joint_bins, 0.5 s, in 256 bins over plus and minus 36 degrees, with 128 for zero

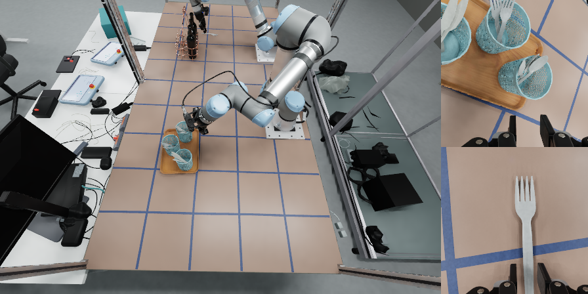R joints 56 -51 80 -103 -97 -205, 576 -646 25, -34 5 -94, 15 99 0, 25. L joints -43 -96 -103 -70 60 17, 549 570 238, 35 -34 -88, 40 -79 46, 28. Camera 449 1137 1026, -3 -49 -87, -100 -1 4

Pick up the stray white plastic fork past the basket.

128 129 128 127 128 128 72 128 128 128 128 128 128 81
